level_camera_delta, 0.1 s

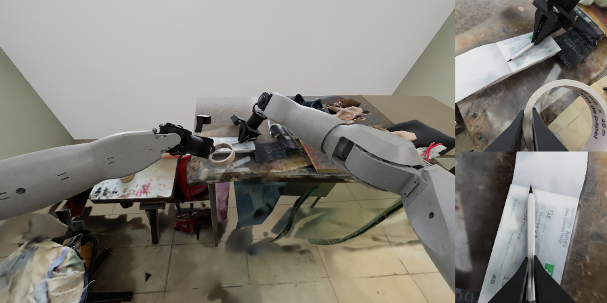R 70 536 616, -48 86 -15, -29 0 96, 7. L -52 448 464, 46 70 54, 86 -20 -47, 11. Base. Head 0 45. Camera 562, 1 70 71, 100 -2 0

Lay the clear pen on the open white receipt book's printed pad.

R500501501501500500521 L500500500500500500489 B500500500
